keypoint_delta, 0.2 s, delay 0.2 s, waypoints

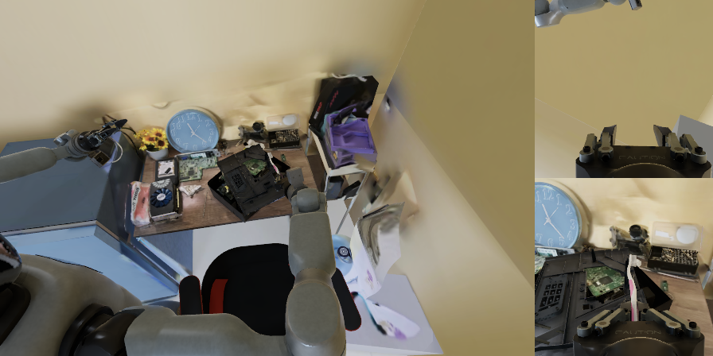R 45 772 589, -24 55 80, 95 -4 32, 8. L -453 513 581, 85 -51 -13, 25 17 95, 52. Camera 952, 0 80 60, 100 0 0

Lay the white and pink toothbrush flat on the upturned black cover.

R446501486510500504494501499 L500500501502501503498499494
